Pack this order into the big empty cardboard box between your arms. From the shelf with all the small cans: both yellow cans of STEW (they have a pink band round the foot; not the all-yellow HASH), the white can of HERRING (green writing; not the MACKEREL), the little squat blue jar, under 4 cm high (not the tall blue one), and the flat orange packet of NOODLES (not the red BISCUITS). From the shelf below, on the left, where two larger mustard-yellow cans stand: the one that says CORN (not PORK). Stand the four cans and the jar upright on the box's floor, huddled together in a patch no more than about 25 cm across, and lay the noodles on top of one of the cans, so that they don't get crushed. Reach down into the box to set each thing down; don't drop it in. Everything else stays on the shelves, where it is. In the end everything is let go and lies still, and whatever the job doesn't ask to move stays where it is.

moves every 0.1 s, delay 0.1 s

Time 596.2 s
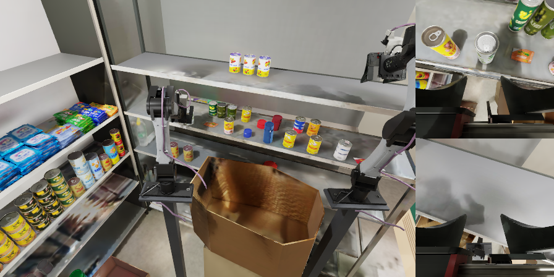C537 R669594476505554584600500494087 L461679537519552583597500478087

L501497503
L500498502
L500499502
L500498502
L500498502
L500498502
L500498502
L500498502
L500498502
L500498502
L500498502
L500498502
L500498501
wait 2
L502501506
L504503511
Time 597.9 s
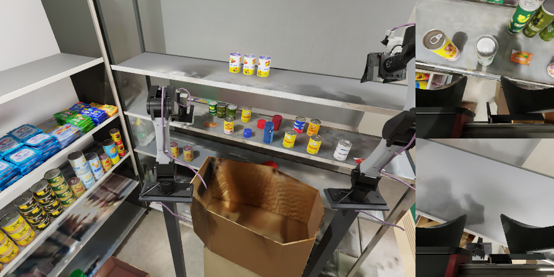C537 R669594476505554584600500494087 L462678538519551584597500478087

L509507521
L512510527
L512511532
L510511532
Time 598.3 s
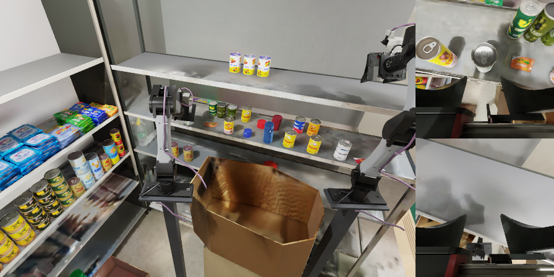C537 R669594476505554584600500494087 L465681545520551584597500477087

L507508529
L505507524
L504504517
L503503511
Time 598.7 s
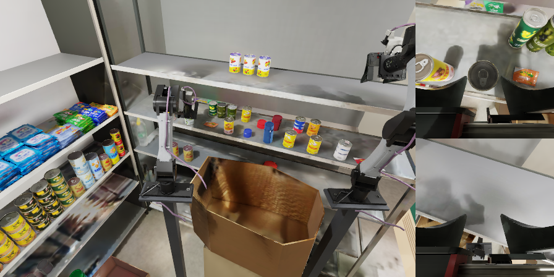C537 R669594476505554584600500494087 L467683556520549585597500477087

L502503504
L501504501
L500505498
L500505498
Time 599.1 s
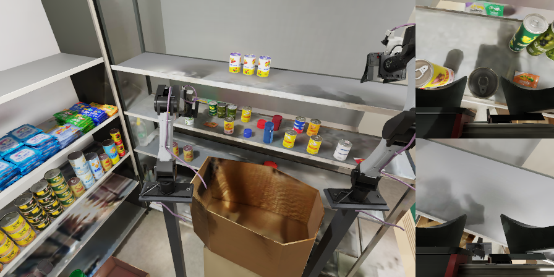C537 R669594476505554584600500494087 L468682558519549585597500478087

L500505497
L500505498
L500505498
L500505498
L500505497
L500505497
L500505498
L500504498
L500504498
L500504498
L500504498
L500504498
L500504498
L500504498
L500503498
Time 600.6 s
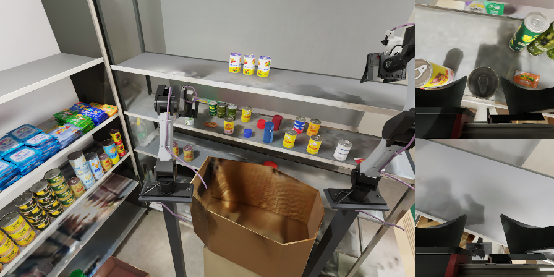C537 R669594476505554584600500494087 L468683558519550585597500478087

L500502499
hold
hold
L500501499500500500460
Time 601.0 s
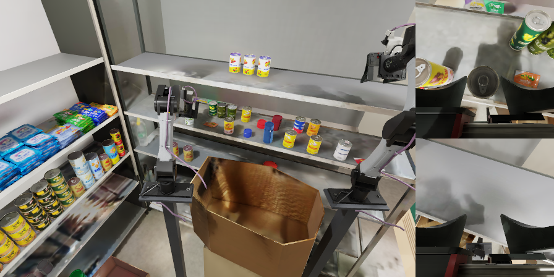C537 R669594476505554584600500494087 L468683558519550584597500478087

L500501500500500500460
L500501499500500500460
L501501499500500500460
L501501499500500500460
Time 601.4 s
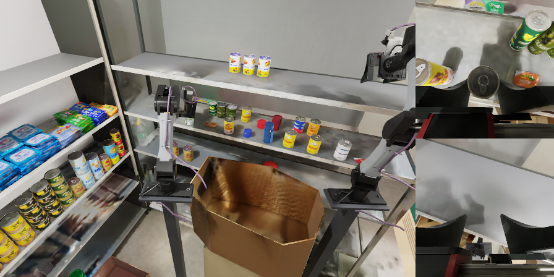C537 R669594476505554584600500494087 L468683558519550584598500478058

L500501499500500500460
L500484499504500499490
L499466498509500499490
L499465496512500498490
L499464495515500497490
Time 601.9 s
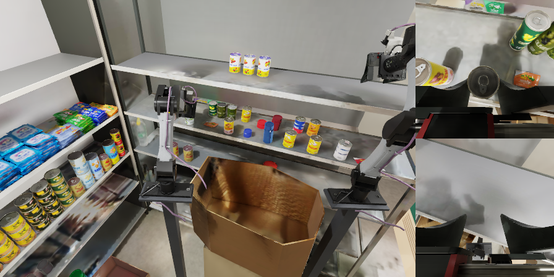C537 R669594476505554584600500494087 L468683558519549585598500478058

L499462493516500497490
L499460491516500496490
L500459488516500496490
L501458486516500496490
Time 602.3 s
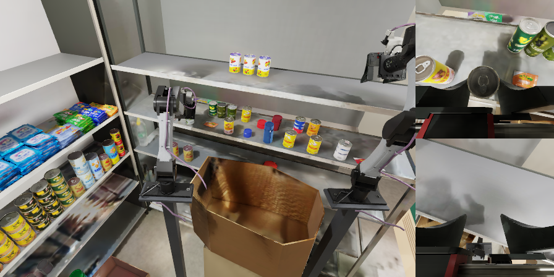C537 R669594476505554584600500494087 L468681556520539590598500479058

L503456478517500496490
L505453471518500496490
L508453466516500496490
L509455465514500497490
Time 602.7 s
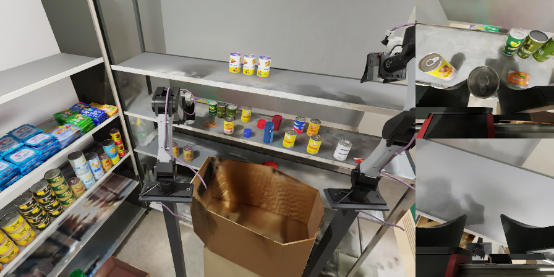C537 R669594476505554584600500494087 L469676549520526594598500479058

L510458462511500497490
L511460458509499498490
L518467447507498499490
L524473439505497500490
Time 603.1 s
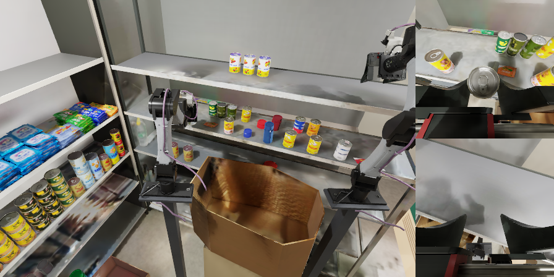C537 R669594476505554584600500494087 L474670536522522595598499478058

L530490433502496500490
L531504431499494500490
L530526434495492501490
L528540438493490501490
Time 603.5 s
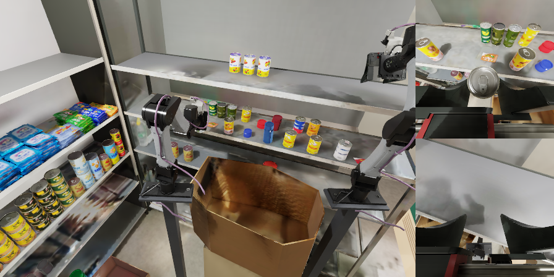C537 R669594476505554584600500494087 L489672513524526594597501475058

L525546445493488501490
L523549450494487501490
L523551456495486500490
L524550462497485498490
